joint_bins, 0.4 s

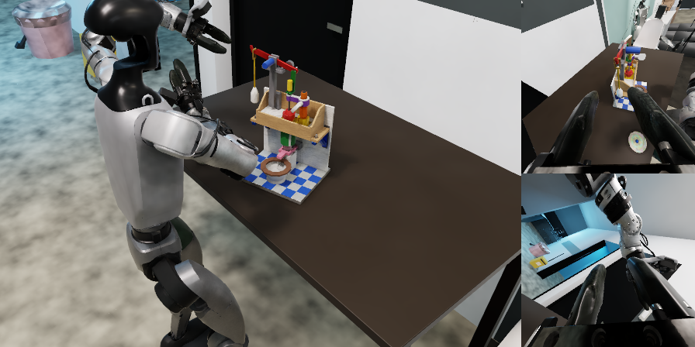R joints -56 -5 76 0 -32 1 -36, 177 196 286, 9 84 54, 12 -55 83, 32. L joints -106 105 -78 -8 -80 36 -43, 309 169 330, 62 -66 -42, -76 -64 -12, 40. Camera -293 -829 783, 47 65 -60, 81 -58 0

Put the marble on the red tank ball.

85 136 154 142 79 121 148 114 128 128 128 128 128 128 128 146
